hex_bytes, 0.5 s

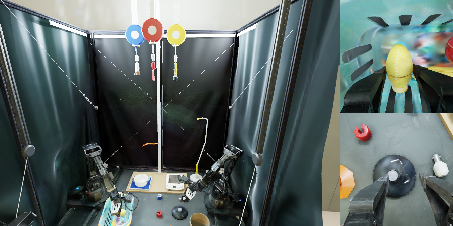R 97 914 947, -61 77 21, 41 8 91, 47. L -337 967 876, 15 98 12, 11 11 -99, 38. Camera 1026, 0 28 96, 100 -1 0

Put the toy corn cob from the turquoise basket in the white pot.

A139E58C583792A8803598697D05CB80080080075F
